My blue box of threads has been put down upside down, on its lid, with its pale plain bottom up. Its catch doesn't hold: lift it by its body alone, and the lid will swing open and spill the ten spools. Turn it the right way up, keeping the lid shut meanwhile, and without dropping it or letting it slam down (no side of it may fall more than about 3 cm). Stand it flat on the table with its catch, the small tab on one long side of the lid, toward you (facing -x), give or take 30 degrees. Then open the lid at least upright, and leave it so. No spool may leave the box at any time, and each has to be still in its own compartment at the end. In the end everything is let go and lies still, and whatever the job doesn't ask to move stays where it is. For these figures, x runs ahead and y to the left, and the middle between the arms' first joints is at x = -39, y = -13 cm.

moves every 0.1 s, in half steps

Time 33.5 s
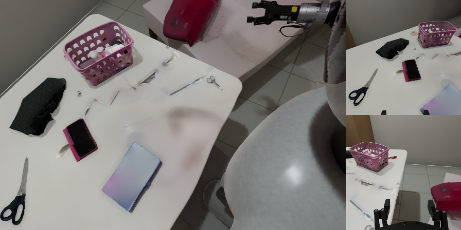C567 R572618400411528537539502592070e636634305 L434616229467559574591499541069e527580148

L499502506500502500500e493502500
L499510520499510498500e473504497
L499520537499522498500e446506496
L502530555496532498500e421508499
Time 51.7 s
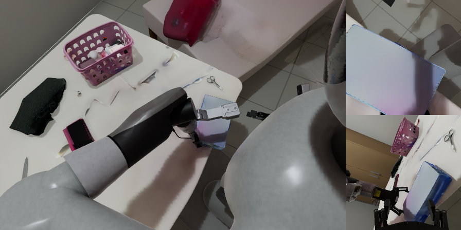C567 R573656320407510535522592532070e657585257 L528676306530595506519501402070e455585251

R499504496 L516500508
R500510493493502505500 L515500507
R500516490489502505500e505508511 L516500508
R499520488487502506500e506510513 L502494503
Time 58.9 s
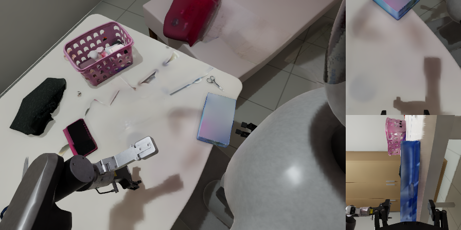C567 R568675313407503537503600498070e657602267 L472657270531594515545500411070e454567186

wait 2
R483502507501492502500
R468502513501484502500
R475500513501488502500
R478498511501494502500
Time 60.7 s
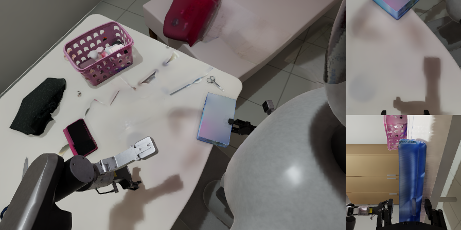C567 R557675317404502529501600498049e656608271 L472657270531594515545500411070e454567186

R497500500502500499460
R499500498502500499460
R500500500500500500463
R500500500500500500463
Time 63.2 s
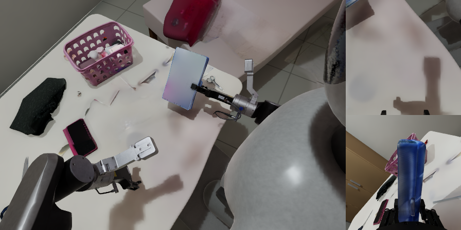C567 R522647345413509549537577552037e645620270 L472657269531594515545500411070e454567186

R480480514545498480490e505518538
R494492502580494458490
R497494500589492452490
R497496500587490450490
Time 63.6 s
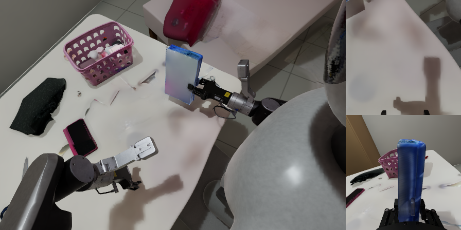C567 R521646346414508550550524583037e647622278 L472657269531594515545500411070e454567186

R497496500589490452490
R497492500589492452490e510498525
R499496498589492452490e509498520
R500492500587492453490
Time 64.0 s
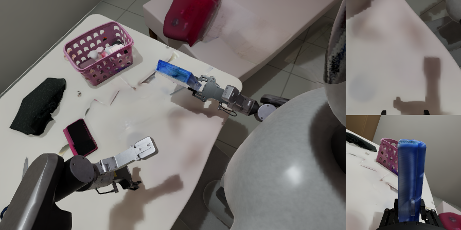C567 R521646346413508549542457580037e649622283 L472657269531594515545500411070e454567186

R498494501586492452490
R497490500589490452490
R486502505559492463490
R477516509532494472490
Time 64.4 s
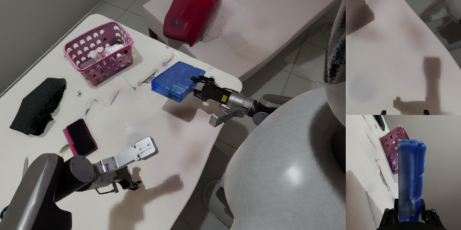C567 R520648346414510549513410542037e652621291 L472657269531594515545500411070e454567186

R476524512525494473490
R476528512522494472490
R480532509519494472490
R484530509517494476490
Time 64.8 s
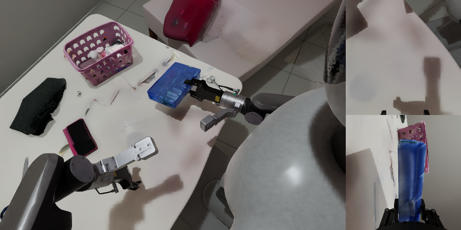C567 R516656348415523548488404526037e648625298 L472657269531594515545500411070e454567186

R489520508513496484490
R492518506508496487490
R494518502505496489490
R497516502505498489490
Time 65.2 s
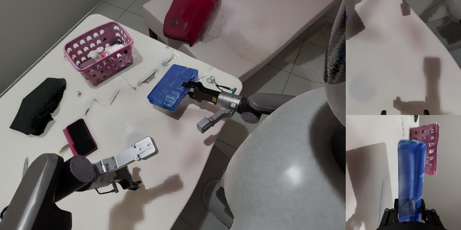C567 R515660349417529547479405521037e647627301 L472657269531594515545500411070e454567186

R497512502504498492490
R497508502504498495490
R497508502502498496490
R498508501502498496490
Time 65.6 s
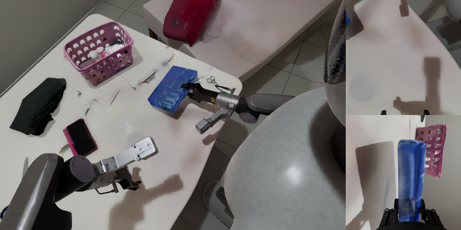C567 R515664349418533547473406519037e646627303 L472657269531594515545500411070e454567186

R498506501504498495490
R498506501504498495490
R497504502
hold
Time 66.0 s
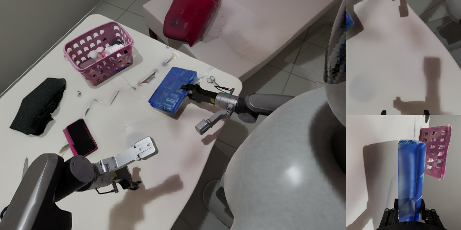C567 R514665349418535546470406517037e645628304 L472657269531594515545500411070e454567186

hold
R498496501
R498496501
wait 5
R501506502
R502514503
R501518502
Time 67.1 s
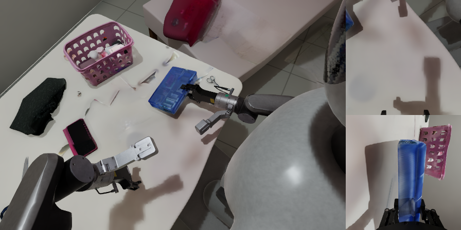C567 R515666350418534547471406516037e645628304 L472657269531594515545500411070e454567186

R500514500
R499508498497500500523
R502506499499500498523
R502504499499500498521
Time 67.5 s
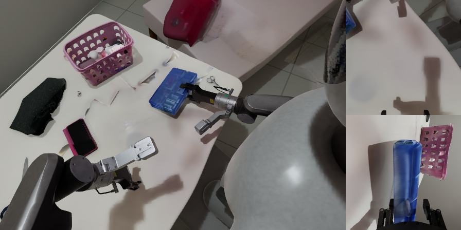C567 R514667350418534547471406517055e645628304 L472657269531594515545500411070e454567186

R502504499499500498506
R502504499
hold
hold
hold
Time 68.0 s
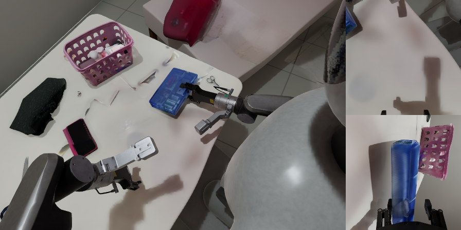C567 R514667350418534547470406517059e645628304 L472657269531594515545500411070e454567186

R505512497493500490500
R510520493488500479500
R511508495490500483500
R513500494494500487500
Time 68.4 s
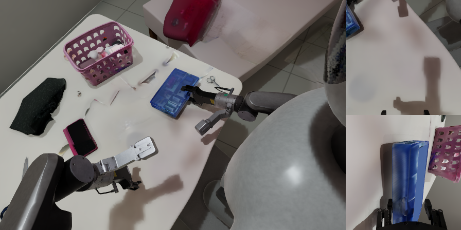C567 R517671348423548543459412524059e645628305 L472657269531594515545500411070e454567186

R514500492497500495500
R513498494
R515504494
R512502496
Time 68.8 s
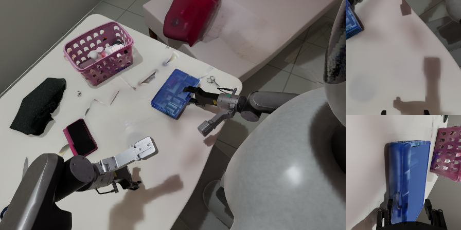C567 R519671347424548543458412524059e647626305 L472657269531594515545500411070e454567186

R511500495
R511500495
R509502496
R509502499
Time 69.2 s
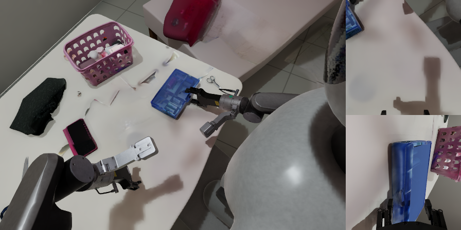C567 R521671346424549543458413525059e648625304 L472657269531594515545500411070e454567186

R506500501
hold
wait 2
R477502502504504502500
R452502502506510505500
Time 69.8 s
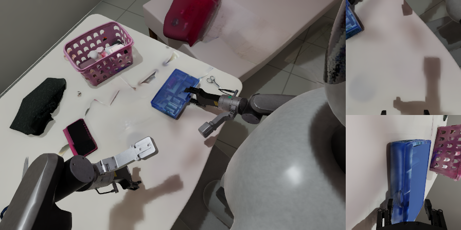C567 R520671346424547545459412524059e648626304 L472657269531594515545500411070e454567186

R464496498502506506500
R486490498501502504500
R500474497506500508500
R504460495506500513500
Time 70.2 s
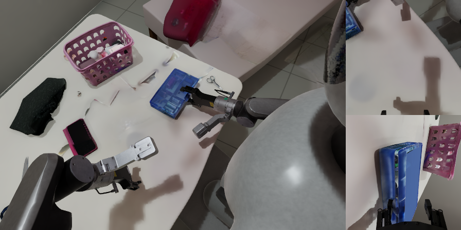C567 R516667346423541549465409522059e644629302 L472657269531594515545500411070e454567186

R503450498509500516500
R500440500513500518500
R492436506512500516500
R483436510510500515500
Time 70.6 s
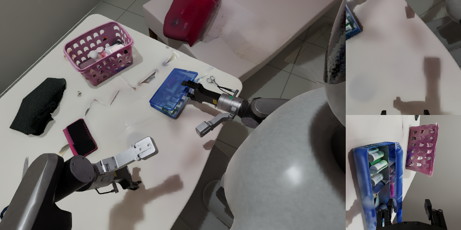C567 R515655346419528551476404515059e646627301 L472657269531594515545500411070e454567186

R469434519509500513500
R461436525507500510500
R450444530505498507500
R444452535
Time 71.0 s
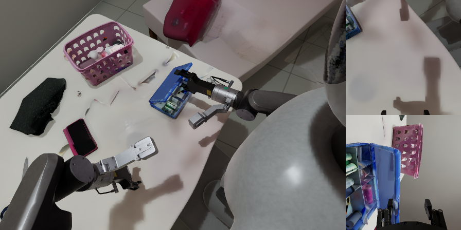C567 R507644351417522551481403511059e640632304 L472657269531594515545500411070e454567186

R463470524
R461478525500502500500
R447484533
R457480526
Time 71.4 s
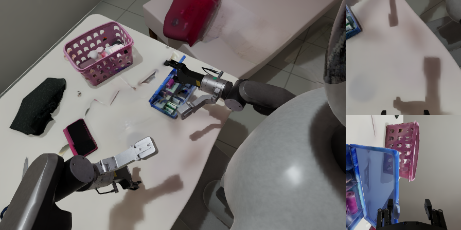C567 R498640357418523552481403512059e630637308 L472657269531594515545500411070e454567186

R455488527498498497500
R443498530494498492500
R458488524
R462496522498500497500
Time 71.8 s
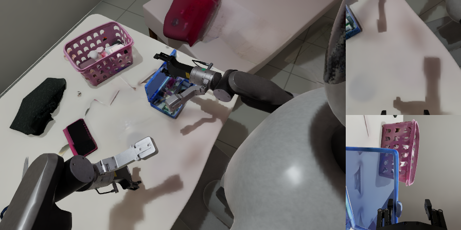C567 R490639362419527551477404514059e620640313 L472657269531594515545500411070e454567186

R452512526495500489500
R456506524495500493500
R467502516498498497500
R502506496
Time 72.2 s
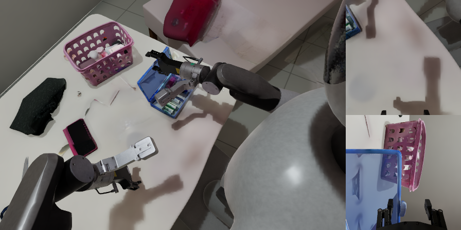C567 R484641366420533550472405517059e613641316 L472657269531594515545500411070e454567186

R529502479
R552498480503496505500
R556494490507494510500
R553500495506494508500
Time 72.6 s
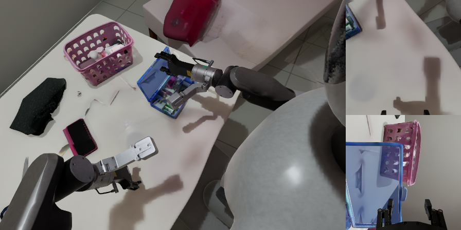C567 R493639363417526549477404513059e623639314 L472657269531594515545500411070e454567186

R538502495505496507500
R532500497503496505500
R527500496503496505500
R523500498
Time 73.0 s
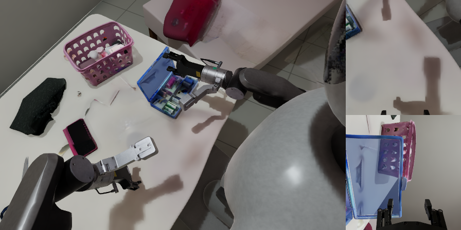C567 R499639363414521547481402510059e632635312 L472657269531594515545500411070e454567186

R517502496501498502500
R512498496502496503500
R513502498
R512502499501498502500
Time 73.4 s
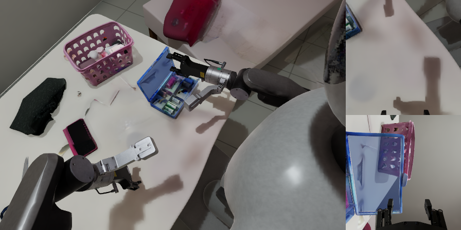C567 R501638362413519546483402509059e636634312 L472657269531594515545500411070e454567186

R510500497
R510500497501498502500
R508498497
R504502499
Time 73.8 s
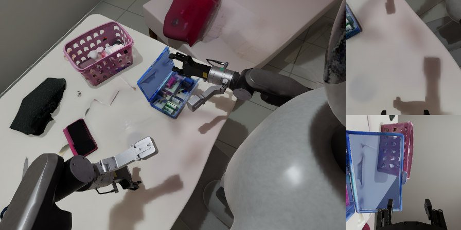C567 R503638362413518545484402508059e638632311 L472657269531594515545500411070e454567186

hold
hold
hold
hold
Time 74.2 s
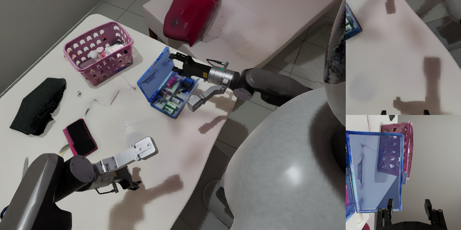C567 R503638362413518545484402508059e638632311 L472657269531594515545500411070e454567186

hold
hold
hold
hold
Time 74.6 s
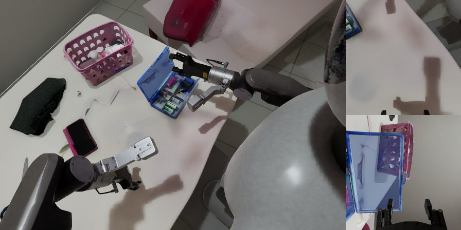C567 R503638362413518545484402508059e638632311 L472657269531594515545500411070e454567186

hold
hold
hold
hold
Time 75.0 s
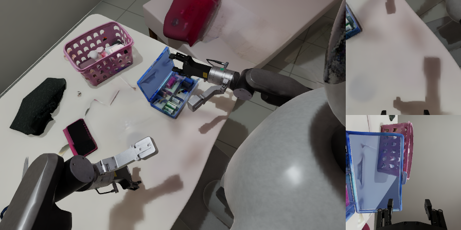C567 R503638362413518545484402508059e638632311 L472657269531594515545500411070e454567186

done
